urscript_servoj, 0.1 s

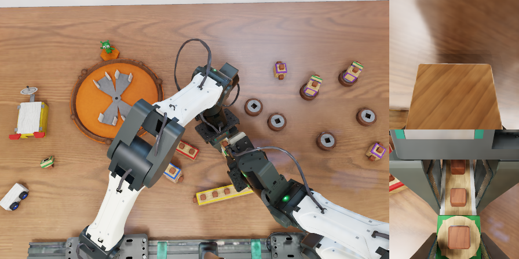R joints 45 71 15 11 10 7, 229 -70 59, 63 35 -69, 52 -85 4, 31. L joints -39 133 98 -66 30 -64, 265 -49 31, -43 -30 -86, 52 -85 3, 31. Camera 23 33 887, 32 0 -95, -1 -100 0
servoj([0.7896, 1.2438, 0.2694, 0.1850, 0.1803, 0.1299]) # right
rq_move(169) # right
servoj([-0.6744, 2.3275, 1.7134, -1.1510, 0.5318, -1.1253]) # left
rq_move(168) # left

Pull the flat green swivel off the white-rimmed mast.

servoj([0.7891, 1.3002, 0.2424, 0.2167, 0.1631, 0.1569]) # right
rq_move(255) # right
servoj([-0.6961, 2.3622, 1.7203, -1.1450, 0.5077, -1.1361]) # left
rq_move(255) # left
